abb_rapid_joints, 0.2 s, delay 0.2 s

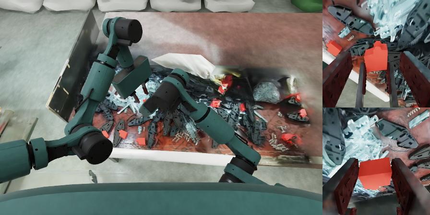R joints 139 -123 46 67 9 -94 6, 500 41 128, 26 33 -91, -78 63 0, 29. L joints -134 -132 102 -69 10 119 -85, 526 76 157, -15 -20 -97, 79 -62 1, 44. Base. Head 0 60. Camera 165 -2 684, 50 0 -87, -1 -100 0
T_ROB_R: MoveAbsJ [138.6,-123.3,46.4,67.3,9.1,-93.7,5.8], vmax, fine, tool0;
T_ROB_R: g_MoveTo 29.0;
T_ROB_L: MoveAbsJ [-133.6,-132.2,101.9,-68.9,10.2,118.7,-84.8], vmax, fine, tool0;
T_ROB_L: g_MoveTo 43.9;
Set_base [0.0,0.0,0.0];
Set_head [0.0,59.9];

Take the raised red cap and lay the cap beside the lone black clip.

T_ROB_R: g_MoveTo 12.1;
T_ROB_L: MoveAbsJ [-131.9,-132.4,102.6,-68.6,10.5,117.1,-84.9], vmax, fine, tool0;
T_ROB_L: g_MoveTo 43.7;
